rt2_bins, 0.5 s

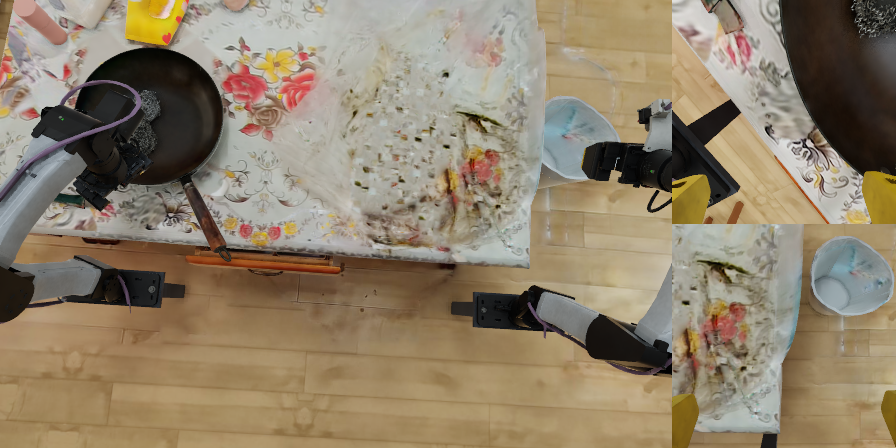R 271 -503 317, 46 0 -89, 2 -100 1, 94. L 203 411 157, -6 18 -98, 80 -57 -16, 79. Camera -3 1 1036, 17 -3 -98, 6 -100 4

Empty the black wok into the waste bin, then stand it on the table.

0 128 128 128 128 128 128 0 131 77 128 124 137 88 40
